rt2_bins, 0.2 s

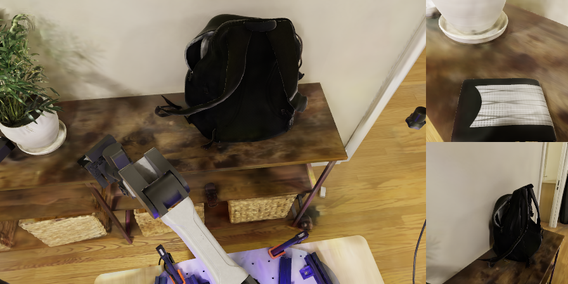R 508 346 12, 65 59 -48, 67 -74 0, 70. Camera -70 93 999, 54 -9 -84, -16 -99 1

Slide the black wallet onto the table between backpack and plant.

0 131 132 128 129 129 120 15
